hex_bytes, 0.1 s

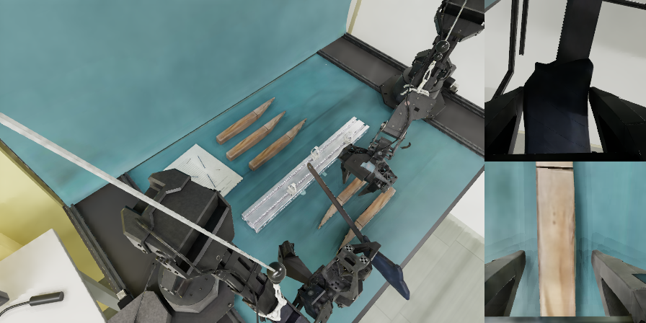R 314 772 438, -22 96 -20, -67 0 74, 47. L 251 609 198, 76 8 64, -6 -98 20, 45. Camera 792, 0 83 56, 100 0 0

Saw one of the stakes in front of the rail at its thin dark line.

8078007A87FC7F87FC479800800800800800800FF2
